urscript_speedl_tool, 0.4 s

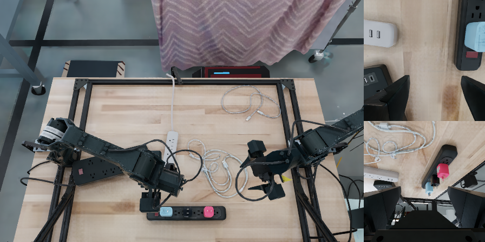R 218 871 201, -62 77 -17, 26 -1 -97, 71. L -90 898 180, 4 100 1, 0 1 -100, 51. Camera 1047, 0 91 42, 100 0 0

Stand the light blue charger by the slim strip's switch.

halt
